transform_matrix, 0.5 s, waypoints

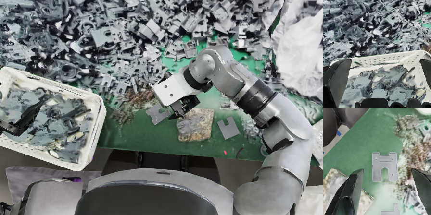R 195 1 48, -41 50 -76, 78 62 -2, 59. L 168 273 182, 75 -32 -58, -38 -93 1, 81. Camera 80 -3 723, 16 1 -99, 8 -100 0
right matrix: -0.466 0.784 -0.411 0.195 0.605 0.621 0.498 0.001 0.645 -0.016 -0.764 0.048; gripper: 0.059
left matrix: 0.538 -0.377 0.754 0.168 -0.207 -0.926 -0.316 0.273 0.817 0.015 -0.576 0.182; gripper: 0.081

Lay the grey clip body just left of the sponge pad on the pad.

right matrix: -0.472 0.779 -0.413 0.188 0.600 0.627 0.496 0.009 0.645 -0.014 -0.764 0.010; gripper: 0.058
